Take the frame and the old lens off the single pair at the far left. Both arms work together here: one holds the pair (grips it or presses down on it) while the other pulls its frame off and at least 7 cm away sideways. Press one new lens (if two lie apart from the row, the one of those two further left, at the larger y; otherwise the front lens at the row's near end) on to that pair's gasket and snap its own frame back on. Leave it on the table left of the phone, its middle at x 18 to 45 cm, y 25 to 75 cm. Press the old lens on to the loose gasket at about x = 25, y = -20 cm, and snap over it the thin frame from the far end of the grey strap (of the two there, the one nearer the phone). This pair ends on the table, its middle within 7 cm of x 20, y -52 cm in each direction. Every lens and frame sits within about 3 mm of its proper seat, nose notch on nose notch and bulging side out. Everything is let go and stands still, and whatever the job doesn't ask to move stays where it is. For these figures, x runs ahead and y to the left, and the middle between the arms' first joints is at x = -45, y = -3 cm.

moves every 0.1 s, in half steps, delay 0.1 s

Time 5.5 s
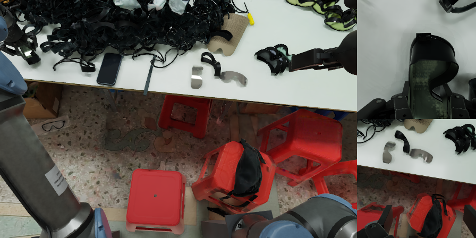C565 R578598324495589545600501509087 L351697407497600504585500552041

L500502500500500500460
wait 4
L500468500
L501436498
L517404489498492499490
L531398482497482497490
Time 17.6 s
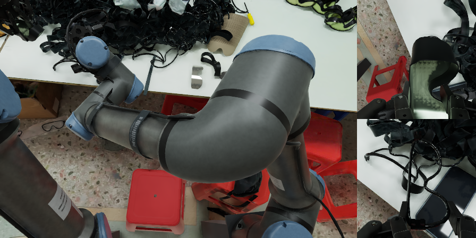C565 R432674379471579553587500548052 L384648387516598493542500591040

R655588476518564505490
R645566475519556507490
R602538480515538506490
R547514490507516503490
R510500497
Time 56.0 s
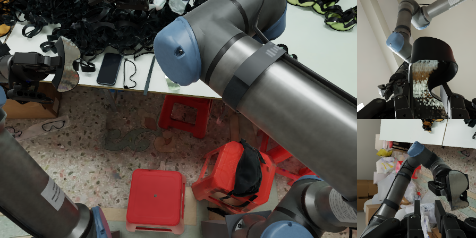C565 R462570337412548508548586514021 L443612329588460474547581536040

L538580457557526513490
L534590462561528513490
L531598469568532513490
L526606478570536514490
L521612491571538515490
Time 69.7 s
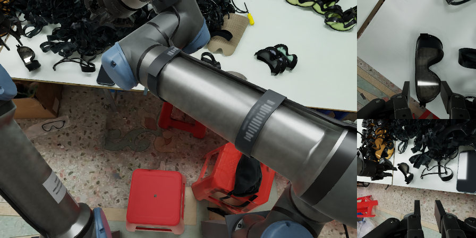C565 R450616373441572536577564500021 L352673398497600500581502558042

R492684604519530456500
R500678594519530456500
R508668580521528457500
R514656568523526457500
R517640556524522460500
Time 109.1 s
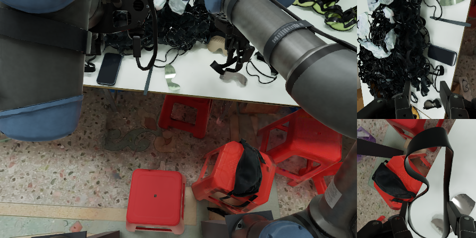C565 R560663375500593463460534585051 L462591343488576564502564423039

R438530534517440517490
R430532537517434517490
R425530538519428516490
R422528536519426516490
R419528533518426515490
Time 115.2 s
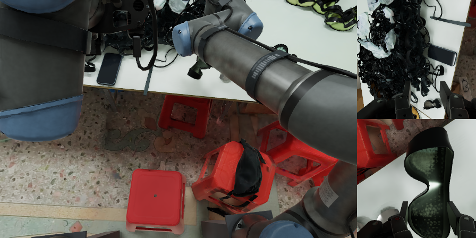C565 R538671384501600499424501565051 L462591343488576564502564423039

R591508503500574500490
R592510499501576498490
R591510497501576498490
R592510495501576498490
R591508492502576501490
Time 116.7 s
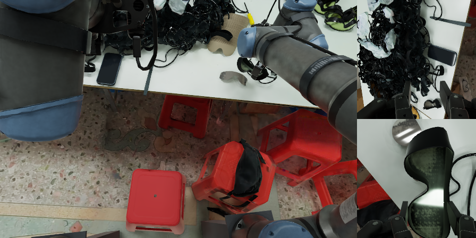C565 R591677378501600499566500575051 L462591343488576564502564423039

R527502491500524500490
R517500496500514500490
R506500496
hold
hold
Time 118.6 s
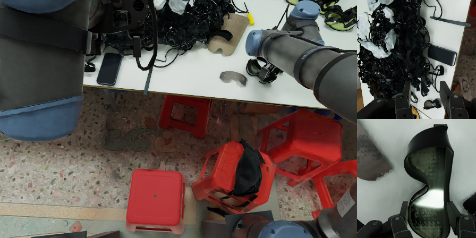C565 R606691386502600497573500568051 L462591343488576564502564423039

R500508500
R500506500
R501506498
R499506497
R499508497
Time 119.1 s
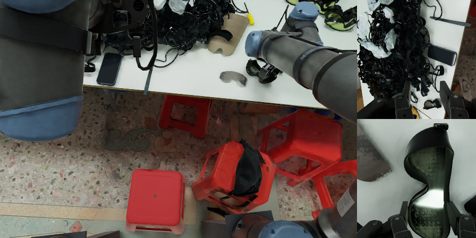C565 R606692386502600497573500568051 L462591343488576564502564423039

R500508500
R500508500
R500506500
R500506500
R500506500
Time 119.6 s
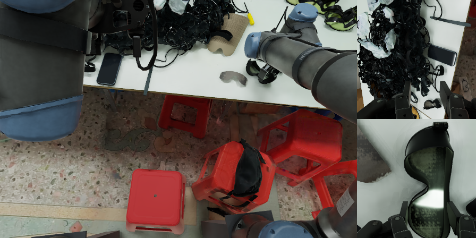C565 R606693386502600497573500568051 L462591343488576564502564423039

R500508500
R500506500
hold
R501504498
R501504498
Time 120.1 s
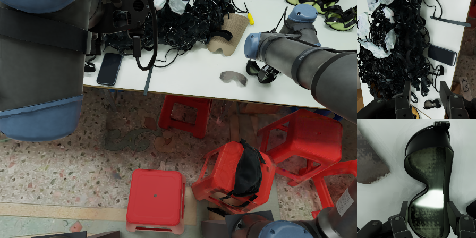C565 R606694387502600497573500568051 L462591343488576564502564423039

R501504498
R501504498
R501504498
R501504498
R501504498
R501504498
R501504498
R501504498
R501504498500500500519
R501504498500500500519
R499504497500500500519
R501502498498500499513
hold
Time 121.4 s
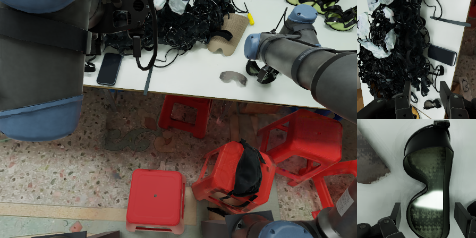C565 R606694386502600497573500568069 L462591343488576564502564423039

hold
hold
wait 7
R500470500
R500438500
R499412502
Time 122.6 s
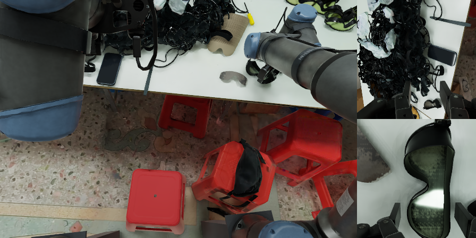C565 R606694386503600496573501568070 L462591343488576564502564423039

R499412502
R499414502
R499412502
R499442502
R499472502
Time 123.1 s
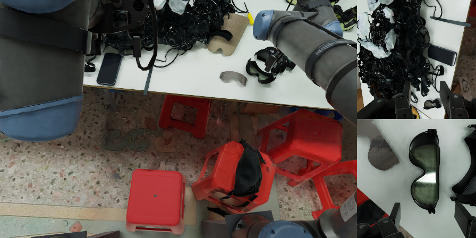C565 R606674386503600496573501568070 L462591343488576564502564423039

hold
hold
hold
hold
hold
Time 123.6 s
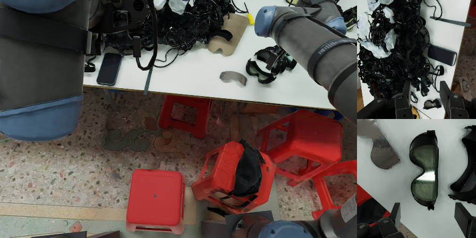C565 R606672386503600496573501568070 L462591343488576564502564423039

hold
hold
hold
hold
hold
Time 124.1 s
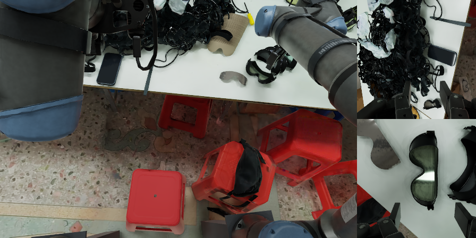C565 R606672386503600497573500568070 L462591343488576564502564423039

hold
hold
hold
hold
hold
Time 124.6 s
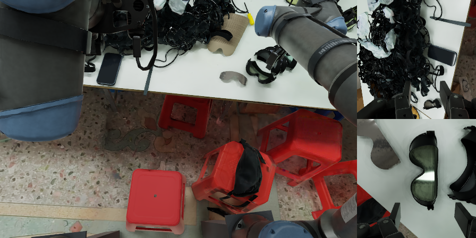C565 R606672386503600497573500568070 L462591343488576564502564423039

done
